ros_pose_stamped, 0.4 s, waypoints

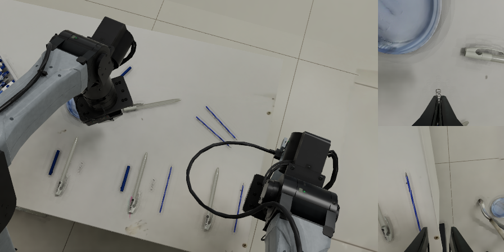R 254 -229 107, 14 -2 -99, -15 -99 0, 20. L 367 118 62, -3 0 -100, 57 -82 -2, 3. Camera 134 -104 812, 31 7 -95, 22 -97 0
right_pose: {position: {x: 0.2539, y: -0.2288, z: 0.1068}, orientation: {x: 0.994, y: -0.077, z: 0.073, w: 0.006}}
right_gripper: {position: 0.0200}
left_pose: {position: {x: 0.3669, y: 0.1182, z: 0.0624}, orientation: {x: -0.955, y: -0.298, z: 0.012, w: 0.004}}
left_gripper: {position: 0.0031}

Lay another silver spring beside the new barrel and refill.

right_pose: {position: {x: 0.2559, y: -0.2935, z: 0.1851}, orientation: {x: 0.984, y: -0.143, z: 0.108, w: 0.018}}
right_gripper: {position: 0.0202}
left_pose: {position: {x: 0.3258, y: 0.0246, z: 0.0754}, orientation: {x: -0.977, y: -0.212, z: 0.005, w: 0.001}}
left_gripper: {position: 0.0000}
